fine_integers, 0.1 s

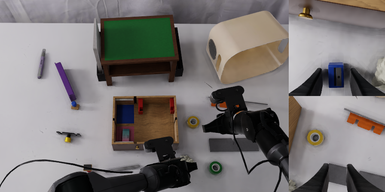R 335 -211 137, 40 11 -91, 24 -97 -1, 22. L 222 -50 15, 25 5 -97, 20 -98 0, 34. Camera -9 8 972, 45 1 -89, 2 -100 0
33534,-21130,13687,-29921,-3661,-6397,2190,22249,-5036,1515,-30726,-3087,-4023,3403

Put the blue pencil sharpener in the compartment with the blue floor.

33534,-21133,13683,-29929,-3655,-6389,2202,22595,-4949,1405,-30728,-3287,-4011,3530
